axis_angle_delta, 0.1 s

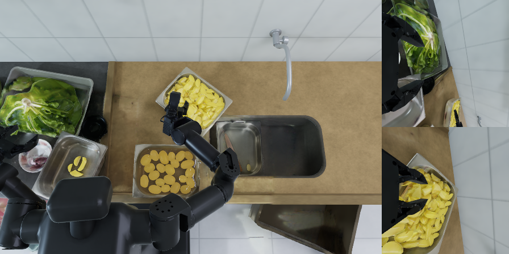R 570 -244 287, 68 -15 -71, -21 -98 0, 51. L 385 435 419, 76 -32 -57, -41 -91 -4, 103. Camera 89 -307 1548, 26 0 -96, 0 -100 0

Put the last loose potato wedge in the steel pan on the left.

right position: -0.1 0.0 -1.2; rotation: -0.02 0.24 -0.97 0.4; gripper: 4.5
